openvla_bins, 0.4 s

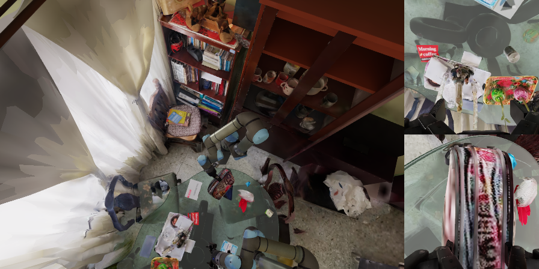R 137 390 1936, 45 64 62, 59 31 -75, 59. L 35 780 1468, -44 31 84, 4 94 -33, 88. Camera 2058, 0 -33 -94

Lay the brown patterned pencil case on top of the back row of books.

126 121 120 128 127 129 23 128 128 128 128 128 128 255
